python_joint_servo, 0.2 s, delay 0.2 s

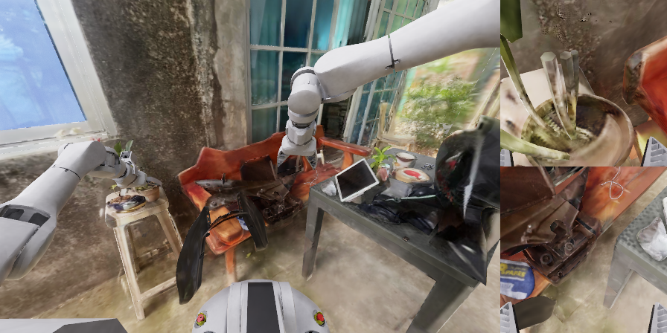R joints 46 -33 -131 -106 170 -3 -60, 385 -144 236, 54 -13 -83, -24 -97 0, 119. L joints 42 45 14 -66 -49 60 8, 496 529 82, 69 15 -71, 21 -98 0, 119. Base. Camera -239 23 549, 89 1 -45, 0 -100 -2
right.servo_j([0.796, -0.571, -2.283, -1.852, 2.976, -0.059, -1.051])
right.gripper.move(0.119)
left.servo_j([0.729, 0.779, 0.244, -1.144, -0.860, 1.053, 0.137])
left.gripper.move(0.119)
base.move(0.000, 0.000, 0.000)

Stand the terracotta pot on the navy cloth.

left.servo_j([0.693, 0.761, 0.288, -1.067, -0.826, 1.005, 0.098])
left.gripper.move(0.110)
base.move(0.000, 0.000, 0.001)
